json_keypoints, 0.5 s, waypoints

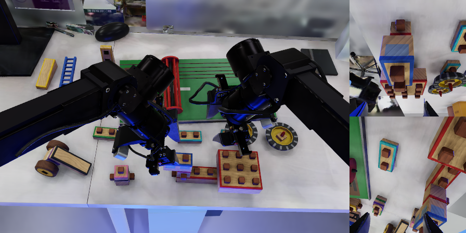R 360 -80 144, 13 34 -93, -92 -30 -24, 49. L 299 -3 137, 1 -51 -86, 100 2 0, 52. Camera -10 8 700, 57 0 -82, 7 -100 5
{"right": {"points": [344.2, -120.6, 255.7, 391.4, -69.2, 152.1, 327.6, -90.0, 135.8]}, "left": {"points": [297.7, 57.7, 240.2, 335.0, -2.6, 137.0, 263.4, -4.1, 136.9]}}

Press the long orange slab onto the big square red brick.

{"right": {"points": [416.6, -174.0, 228.3, 478.0, -110.5, 139.9, 444.5, -162.6, 107.0]}, "left": {"points": [298.0, 56.1, 237.9, 335.9, -3.3, 134.3, 264.4, -5.5, 134.1]}}
